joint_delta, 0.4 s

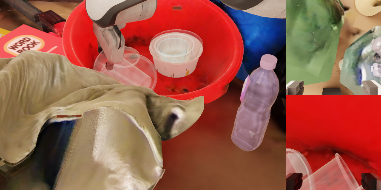R joints -37 75 24 -58 -14 129 -26, 713 -708 109, 7 20 -98, 78 -63 -7, 78. L joints 1 -39 1 -158 -1 121 45, 337 454 464, 4 -2 -100, 2 -100 3, 78. Camera 153 -4 781, 38 -63 -68, -85 -53 1

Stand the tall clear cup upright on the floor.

R504474489493470378427499 L500500500500500500500501
